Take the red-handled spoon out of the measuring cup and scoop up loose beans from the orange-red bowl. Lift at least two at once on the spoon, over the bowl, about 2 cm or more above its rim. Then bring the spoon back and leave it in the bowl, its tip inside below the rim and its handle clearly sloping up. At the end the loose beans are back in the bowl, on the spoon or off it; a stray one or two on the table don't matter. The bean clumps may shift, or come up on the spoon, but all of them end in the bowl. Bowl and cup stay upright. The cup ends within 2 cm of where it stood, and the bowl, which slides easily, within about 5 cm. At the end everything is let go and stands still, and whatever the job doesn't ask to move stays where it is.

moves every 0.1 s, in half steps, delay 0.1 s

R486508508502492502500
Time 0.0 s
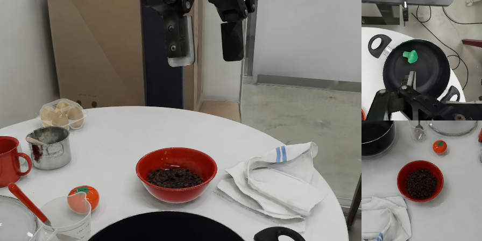C525 R509530336510595471445481419084e607429309

R474518516502482504500
R452532530504468506500
R434544541506458508500
R438536536506464504500
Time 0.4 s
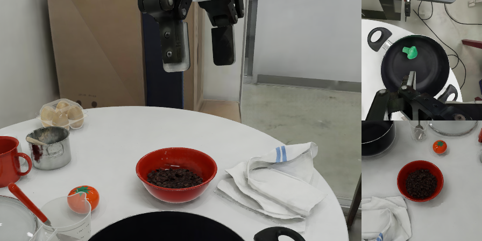C525 R506533339509596474455480413084e604429310

R430540541506462504500
R424540545506456506500
R434532539506464506500
R430534541506460506500
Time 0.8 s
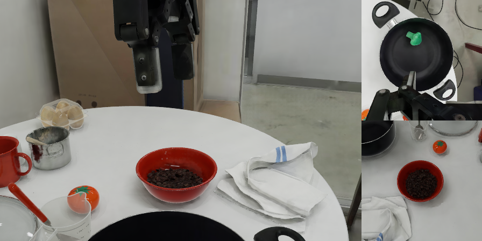C525 R498539344510597478472481406084e595430315

R424538545506456506500
R436530536506464506500
R430536541506462506500
R424540545506458506500
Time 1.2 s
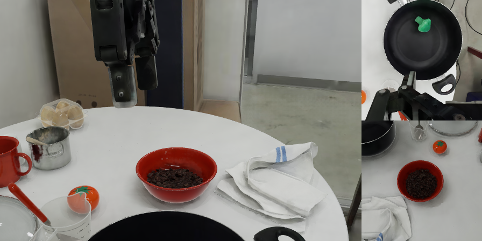C525 R489544349510598483493484402084e585432319

R434532537506464506500
R428536541506460506500
R422540543506456508500
R434530537506464506500
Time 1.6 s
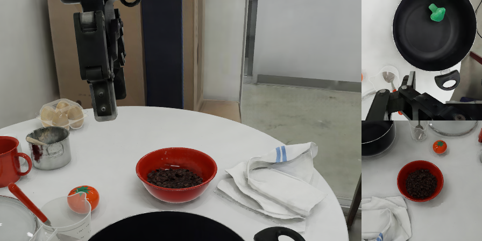C525 R482549354509599487510486401084e579434323

R428536541506462506500
R422540545508458508500
R432532539506464506500
R428536541506460506500
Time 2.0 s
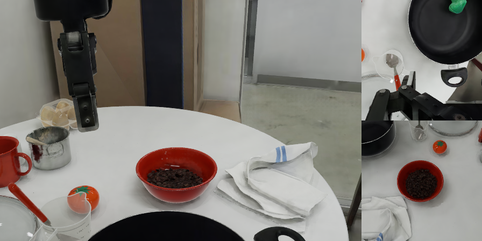C525 R474554359508599491528489404084e571438326

R422540545506456508500
R432532539506464508500
R430536541506464508500
R432534541506464506500
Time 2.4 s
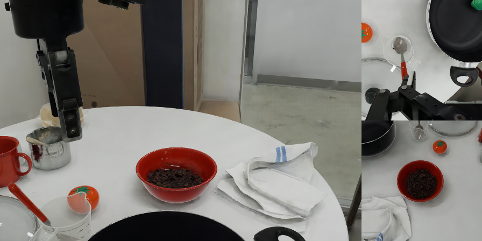C525 R466559363505600495545493411084e565442329

R434532541506464506500
R446522532504474506500
R452520530502478506500
R456516528502480504500
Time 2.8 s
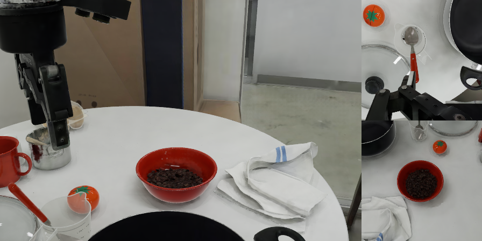C525 R460563366503600498557496418084e560446332

R458514526502480504500
R460514524502482504500
R464514522502484504500
R466512522502486504500
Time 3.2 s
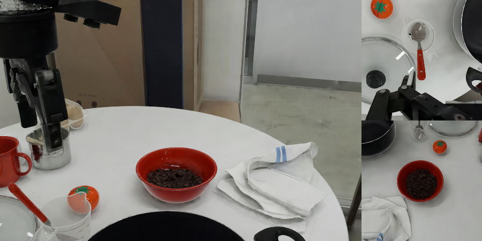C525 R456566369502600499563497423084e557449333

R468512522502486504500
R468510520502486504500
R472508518502488504500
R476506516502492504500
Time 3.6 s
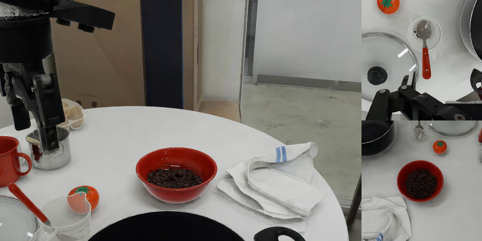C525 R454567370501600499567499426084e556451334

R480504512502494502500
R482502512
R484500510
R486500510
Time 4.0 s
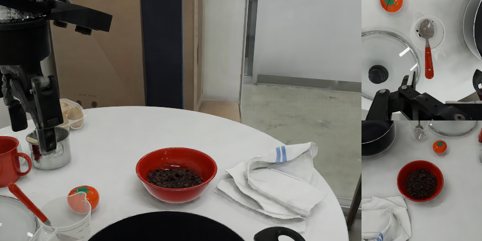C525 R453567371501600500568499427084e555451335

R488500508
R492502506
R496502504
hold
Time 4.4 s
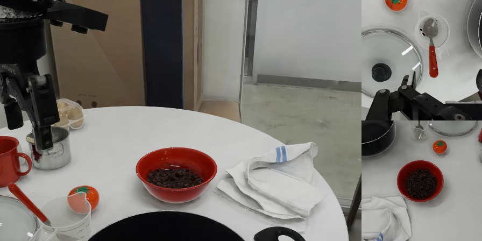C525 R451567372500600500569500427084e554452336

hold
R502498498
R504498498
R504498498
R504498498
R504498498
R504498498
R504498498
R504498498
R504498498
R504498498
R502498498
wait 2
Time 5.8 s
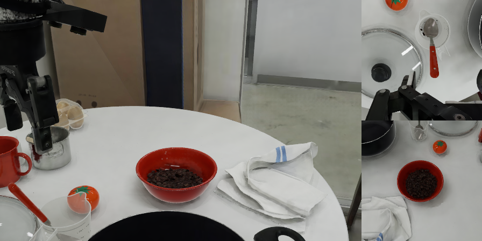C525 R451568372501600500569500428084e554453336

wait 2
R494516498502502500492
R484534496504502500492
R474562494506504500480
R464584494508506500487
R458584498508508502489
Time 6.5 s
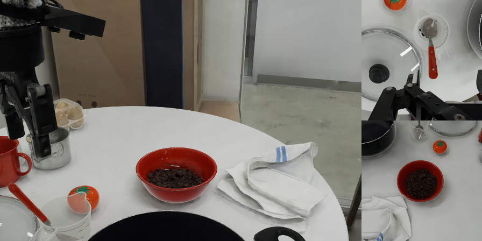C525 R451573370502600501569499427063e551455336

R460584504506506502488
R464574510506506504489
R470564514504506504490
R472550514504506504500
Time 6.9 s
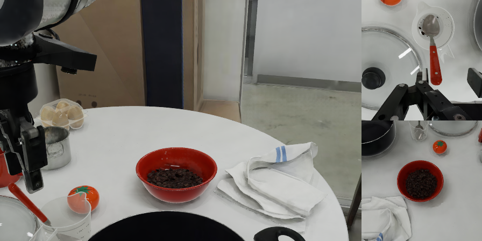C525 R449582369503600502568499427052e548460337

R476544514504504504490
R476538512506504506490
R478536512506504506492
R480536510504504506500
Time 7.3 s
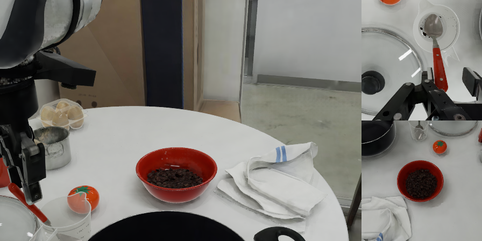C525 R448586370503600502568500427041e546462337

R482536510504504504500
R482536510504504504500
R480534510504504504500
R480528510504504504500
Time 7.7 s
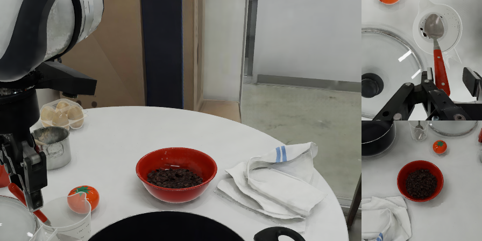C525 R448589370504600502568499426042e545464338

R480524510504504506500
R480518510504504506500
R482516510504504506500
R482516510504504504500
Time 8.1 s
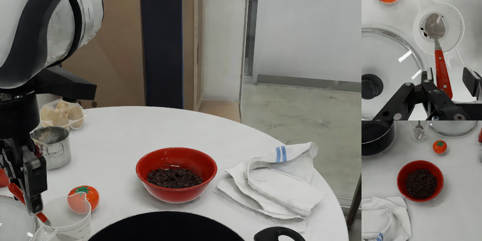C525 R448590370503600502568500426042e544465338

R482516510504504504500
R486514508
R488512504
R494506502
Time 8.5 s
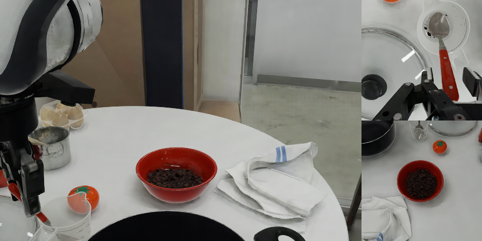C525 R446592371502600504567502425042e543466338

hold
hold
R502496502
R502496500
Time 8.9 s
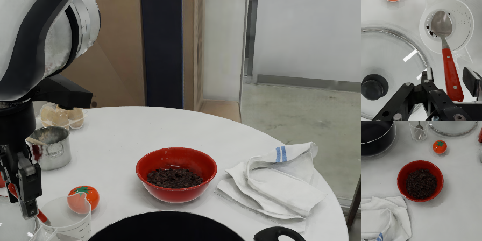C525 R445592371501600504566502425042e543467338

R504498500
R504498498
R504498498
R504498498
R504498498
R504498498
R504498498
R504498498
R504498498
R504498498
R504498498
R504498498
R504498498500498500460
R504498498500498500460
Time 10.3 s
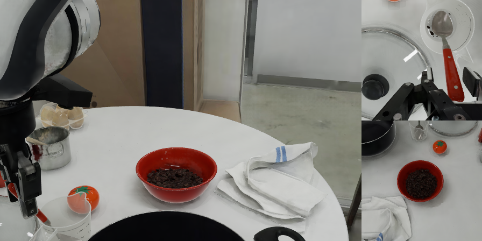C525 R445592371501600504566502425040e543467338

R504498498500498500460
R504498498500500500470
R502498498500500500479
R500498498500500500484
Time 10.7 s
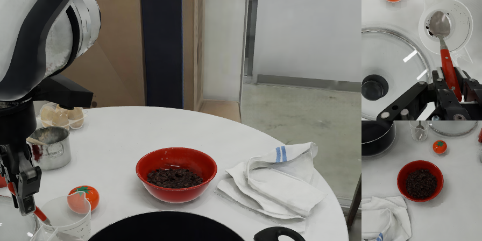C525 R446592371502600504567502425016e543466338

R500498500500500500484
R500498500500500500484
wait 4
R500492500
R498484500
R492456492
R486432484
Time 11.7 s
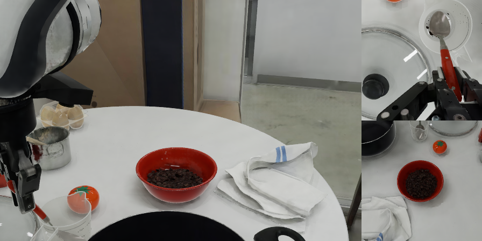C525 R446590371501600505567503425016e544465337

R478408474
R470394468
R464380466
R462374466
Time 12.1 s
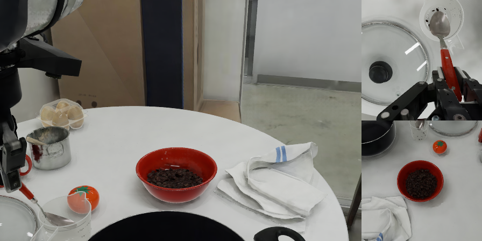C525 R443576367501600505568503426016e547460335

R482378488494506504490
R500384510490508508490
R528426540484510510490
R550462558480510512490
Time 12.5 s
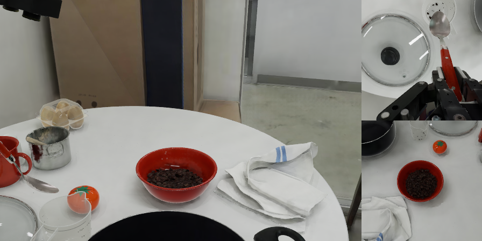C525 R440558367498600504566505425016e551454333

R567494567478508512490
R550508546484504510490
R544510544484504514490
R542508540484504516490
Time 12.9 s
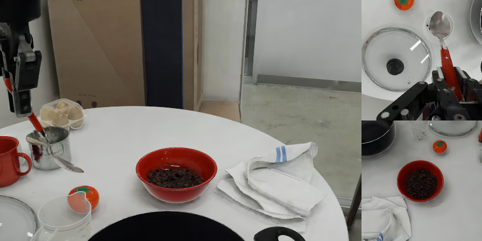C525 R451557378494600496562500421016e558450337

R548506548482506518490
R536502538486504516490
R540502546488506516490
R540504548488506518490
